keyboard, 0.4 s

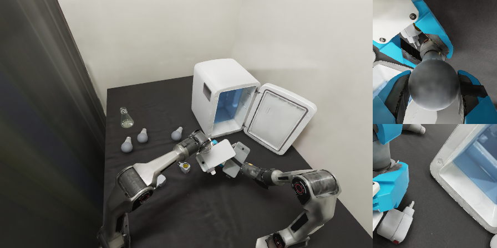R 159 811 551, -60 37 71, 54 -47 70, 35. L 136 742 526, 29 86 42, -88 42 -24, 58. Camera 869, 2 73 68, 100 -3 0

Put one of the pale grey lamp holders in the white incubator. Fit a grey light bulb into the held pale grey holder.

R> a4 r4 s1 x35 L> a3 r14 s6 z29
